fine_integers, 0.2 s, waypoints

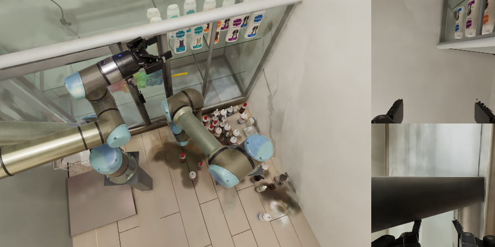R 509 94 280, 73 21 -65, -63 -18 -76, 40. L 296 43 1169, 50 -86 0, 86 50 -9, 87. Camera -210 6 1642, 41 -3 -91, -7 -100 0
50915,9381,28036,-18981,14278,-6521,3951,29641,4267,116899,7557,14540,-8804,8725

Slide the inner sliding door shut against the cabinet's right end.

51517,7802,28406,-18928,14280,-6575,3931,29647,4274,116903,7568,14539,-8799,8760
